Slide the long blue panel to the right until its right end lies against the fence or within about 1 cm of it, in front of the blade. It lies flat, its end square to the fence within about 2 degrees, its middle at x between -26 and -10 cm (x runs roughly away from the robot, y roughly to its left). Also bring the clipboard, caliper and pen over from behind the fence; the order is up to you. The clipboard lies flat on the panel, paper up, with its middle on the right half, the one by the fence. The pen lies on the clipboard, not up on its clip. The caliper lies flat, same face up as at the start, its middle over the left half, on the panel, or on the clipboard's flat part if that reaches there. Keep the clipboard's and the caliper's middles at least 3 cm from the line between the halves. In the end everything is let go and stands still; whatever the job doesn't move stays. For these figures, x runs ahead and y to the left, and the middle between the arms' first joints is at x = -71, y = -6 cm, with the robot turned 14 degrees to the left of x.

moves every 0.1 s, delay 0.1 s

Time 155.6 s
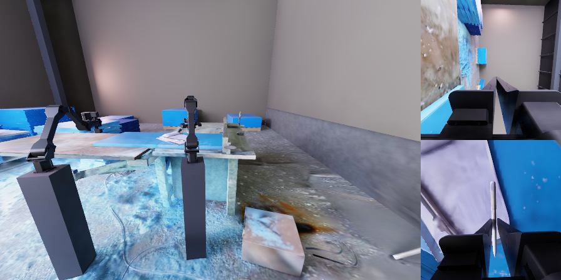C516 R450576566488599511575502566007 L245549590485499599499400499000

R464500495501480500500
R486500498500492500500
hold
hold
hold
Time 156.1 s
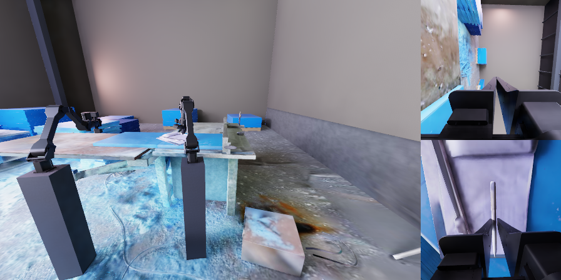C516 R441576564486599509563502578007 L245549590485499599499400499000

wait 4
R500503500
R500505500
R500507500
R500506500
R500505500
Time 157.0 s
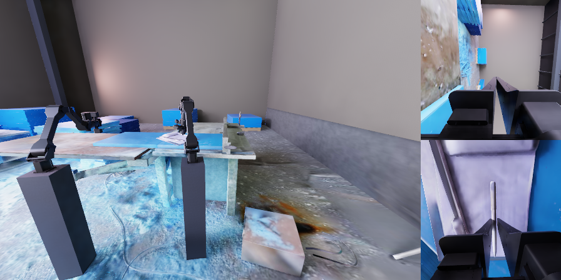C516 R441578565486599509563502578007 L245549590485499599499400499000

R500504500
R500505499
R500505500
R500505500
R500503499
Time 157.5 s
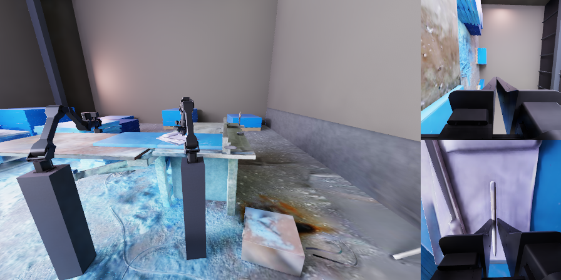C516 R441581565486599509563502578007 L245549590485499599499400499000

R500503499
R500504500
R500504500
R500503500
R500503500
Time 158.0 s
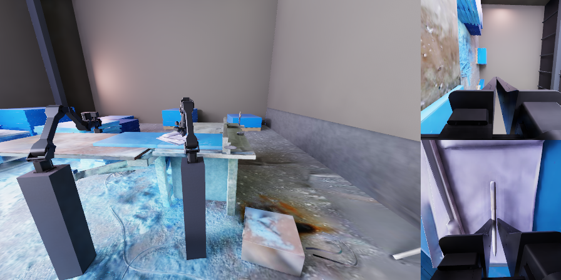C516 R441582564486599509563502578007 L245549590485499599499400499000

R500505500
R499505500
R500502500
hold
hold
